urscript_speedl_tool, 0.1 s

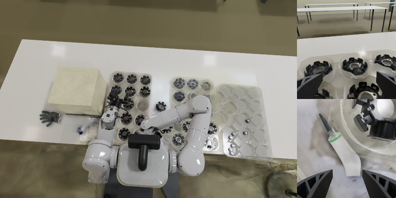R 56 1142 169, 22 97 3, 80 -17 -58, 40. L -178 1074 471, 23 28 93, 97 1 -24, 80. Camera 1201, 2 94 35, 100 -2 0

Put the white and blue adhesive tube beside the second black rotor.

speedl(in_tool([-0.002, 0.012, 0.025, -0.03, -0.02, 0.04]), a=5) # right
rq_move(126) # right
speedl(in_tool([0.000, 0.000, 0.000, 0.00, 0.00, 0.00]), a=5) # left
rq_move(0) # left
